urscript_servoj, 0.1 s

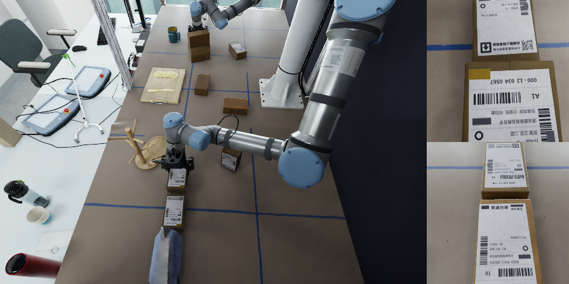R joints 52 -68 90 -104 101 129, 567 -534 80, 0 -49 -87, -100 1 0, 88. L joints -62 -103 -83 -100 -116 -122, 574 651 62, 0 27 -96, 100 0 0, 84. Camera 408 1111 1003, 1 -57 -82, -100 -3 1
servoj([0.9063, -1.1937, 1.5782, -1.8166, 1.7660, 2.2600]) # right
rq_move(0) # right
servoj([-1.0821, -1.8029, -1.4449, -1.7451, -2.0180, -2.1315]) # left
rq_move(10) # left

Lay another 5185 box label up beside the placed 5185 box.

servoj([-1.0738, -1.8070, -1.4304, -1.7588, -2.0147, -2.1368]) # left
rq_move(125) # left
